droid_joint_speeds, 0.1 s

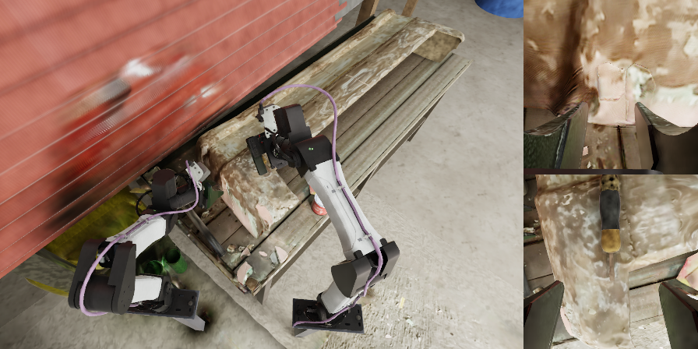R joints 29 94 106 -57 -4 -4, 357 -43 306, 59 40 -70, 57 -82 0, 86. L joints -2 76 28 28 43 11, 339 127 141, 66 -70 -26, -72 -69 5, 43. Camera -126 -36 965, 54 2 -84, 7 -100 3

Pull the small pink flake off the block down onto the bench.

[0.00, 0.00, 0.00, 0.00, 0.00, 0.00, 0.00, -0.04, 0.18, 0.02, 0.23, 0.02, 0.01, 0.51]
